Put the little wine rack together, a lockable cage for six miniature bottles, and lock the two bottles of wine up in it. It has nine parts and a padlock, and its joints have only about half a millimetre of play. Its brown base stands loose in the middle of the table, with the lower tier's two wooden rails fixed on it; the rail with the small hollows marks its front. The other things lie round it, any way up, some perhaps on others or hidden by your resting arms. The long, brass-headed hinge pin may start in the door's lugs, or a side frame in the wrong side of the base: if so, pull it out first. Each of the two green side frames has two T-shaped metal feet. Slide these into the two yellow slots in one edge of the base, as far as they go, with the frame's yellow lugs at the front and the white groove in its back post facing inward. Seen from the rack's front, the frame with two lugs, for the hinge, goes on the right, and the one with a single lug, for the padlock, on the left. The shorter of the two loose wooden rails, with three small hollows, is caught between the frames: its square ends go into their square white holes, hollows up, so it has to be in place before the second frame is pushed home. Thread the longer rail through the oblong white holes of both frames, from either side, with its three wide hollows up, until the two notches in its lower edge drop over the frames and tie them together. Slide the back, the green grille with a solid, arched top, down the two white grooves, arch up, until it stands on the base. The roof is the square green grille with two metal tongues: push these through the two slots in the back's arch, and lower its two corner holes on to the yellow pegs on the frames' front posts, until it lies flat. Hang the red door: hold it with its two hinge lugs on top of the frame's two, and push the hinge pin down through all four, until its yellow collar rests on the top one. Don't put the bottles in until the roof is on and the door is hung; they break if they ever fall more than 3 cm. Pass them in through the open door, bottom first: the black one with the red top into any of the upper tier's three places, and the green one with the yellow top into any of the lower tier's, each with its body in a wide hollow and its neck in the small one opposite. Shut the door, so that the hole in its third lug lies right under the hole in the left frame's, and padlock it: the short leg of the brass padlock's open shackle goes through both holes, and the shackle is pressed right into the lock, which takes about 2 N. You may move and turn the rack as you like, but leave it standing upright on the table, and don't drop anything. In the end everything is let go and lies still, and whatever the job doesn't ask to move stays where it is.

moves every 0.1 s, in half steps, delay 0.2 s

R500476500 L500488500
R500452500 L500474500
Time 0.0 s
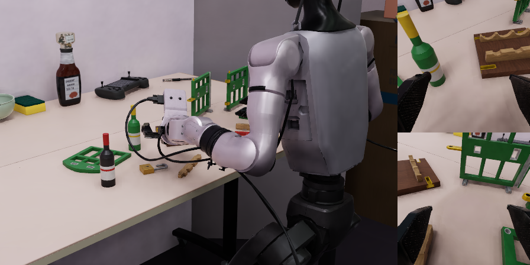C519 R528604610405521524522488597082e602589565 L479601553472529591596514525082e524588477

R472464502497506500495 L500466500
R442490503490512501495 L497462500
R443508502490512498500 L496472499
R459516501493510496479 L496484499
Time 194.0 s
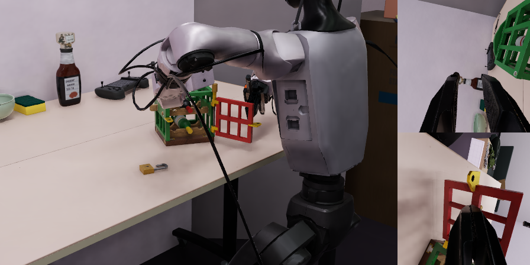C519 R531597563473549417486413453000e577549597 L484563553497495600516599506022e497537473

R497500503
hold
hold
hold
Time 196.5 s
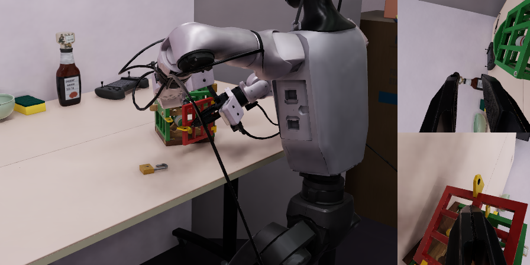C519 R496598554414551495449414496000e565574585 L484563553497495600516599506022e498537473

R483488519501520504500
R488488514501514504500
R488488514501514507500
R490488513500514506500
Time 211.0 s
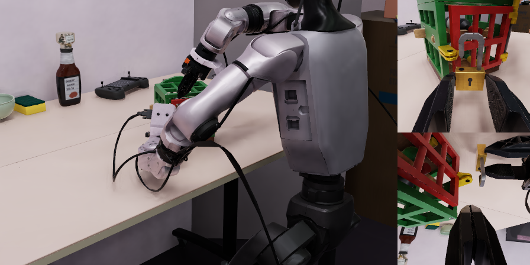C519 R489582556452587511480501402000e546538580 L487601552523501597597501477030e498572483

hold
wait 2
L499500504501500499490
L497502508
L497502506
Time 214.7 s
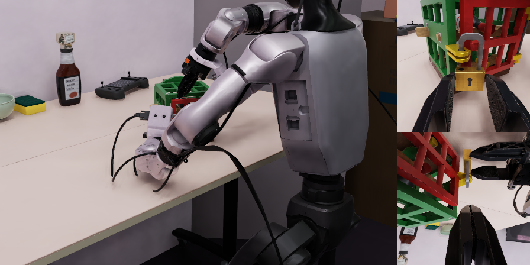C519 R489582556452587511480501402000e546538580 L486604557523500597597501477030e499576490

hold
hold
R493516501 L500502500
R487532504500502500500 L500500500
R483544508
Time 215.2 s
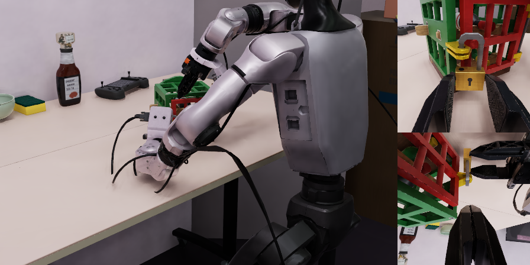C519 R489582556452587510480500402000e546538579 L485604557523500597597501477030e499576490

R481544512500504500500
R487532510
R493524507
R499522504
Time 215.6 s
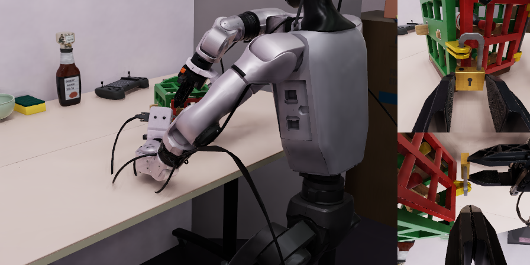C519 R486589557452587509478498402000e544541578 L486605557523500597597501477030e499576490

R500522503 L500496500
R500518503 L500492500
R500514500 L500490500
R500512500 L501490499
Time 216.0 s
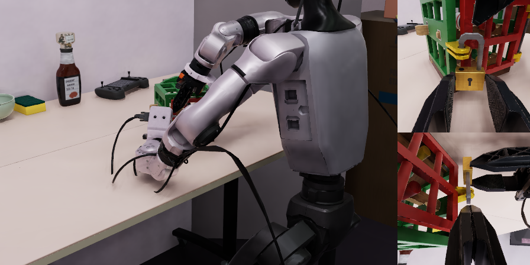C519 R486591557452587510477498403000e544543578 L485604558523499597597500477030e499576490

R500514500 L503490500
R503516500 L503490500
R503516500 L503490500
R503516500 L503488500
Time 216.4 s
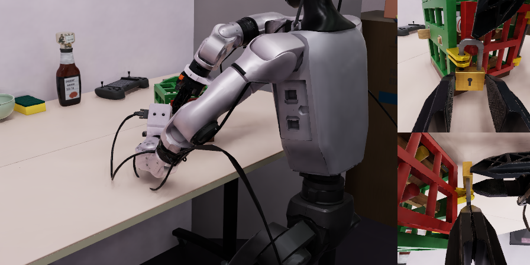C519 R485592557452587510477498403000e544543578 L485602557522500597597500478030e498574488

R503516500 L503488500503500503490
R504518501 L503488500
R503518500 L501490501
R503518500 L503492500
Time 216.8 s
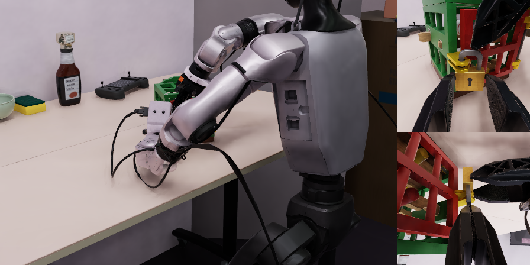C519 R485593557452587510477498403000e544544578 L485601557522500598598500478030e498573487

R504516499 L503492500
R506516500 L503492500
R506516500 L503492500
R506516500 L501492501
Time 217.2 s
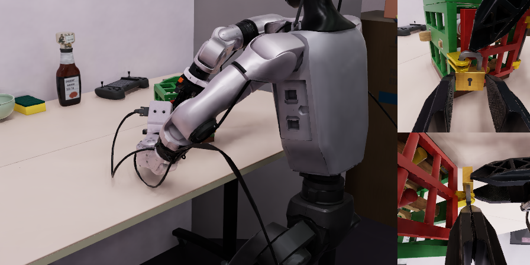C519 R485593557451587510477498403000e544544578 L485601557521500598598499479030e498573487

R507516499 L501492501
R507514499 L501492501
R507514499 L501492501
R507514499 L501492501
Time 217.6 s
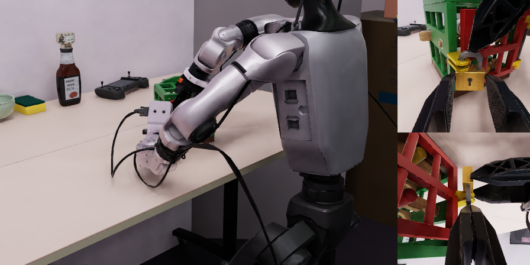C519 R485593557451586510477498403000e544544578 L485601557521500598598499479030e498573487

R507514499 L501494501
R507514499 L501494501
R507500499 L499498501501502501490
R509488497501500499500 L499500501499502501490
R510480496 L496504501
R509480497499500501500 L493510501
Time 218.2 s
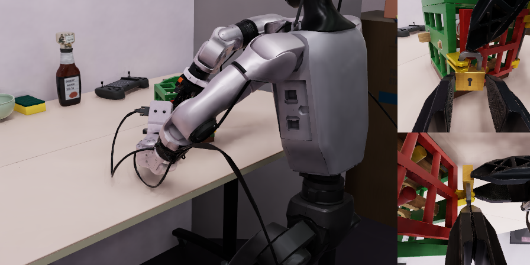C519 R485592557450586511477499403000e544544578 L486600557524499597597502476030e498573487

R506478494 L492512500494498497490
R506478494 L492512500494496497490
R504478493 L493512501494496494490
R504478496 L493512501494496494490
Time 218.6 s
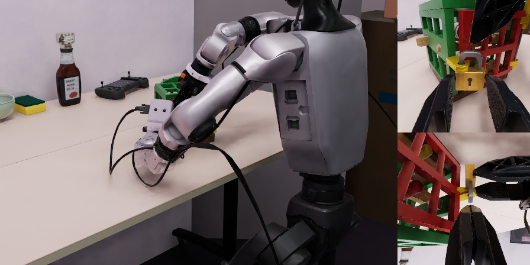C519 R486590557451586511477499403000e545543579 L486600557525500597597504475030e497573488

R504478496 L493512501494494494490
R504484496 L493510501494496494490
R501490496 L494510500496496496490
R500494497 L496510499
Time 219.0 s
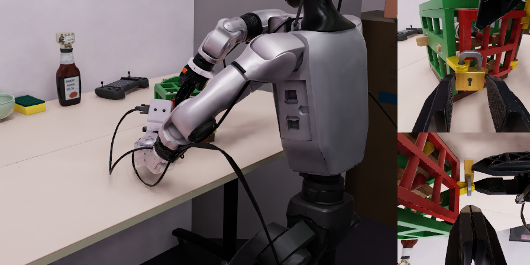C519 R487587557450586511477499403000e545541580 L485600558525500597597503476030e497573488

R499494499 L499508499
R499494499 L499506499
R499494499 L500504497
R499496499 L501504499
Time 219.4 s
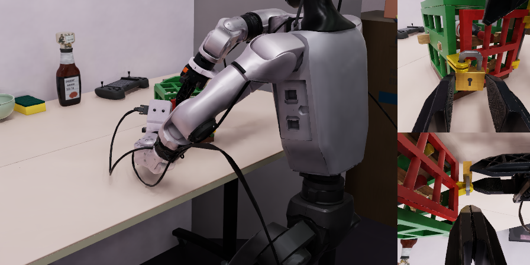C519 R487587557450586511477499403000e545541580 L485601558524500597597502476030e497573488

hold
hold
hold
hold
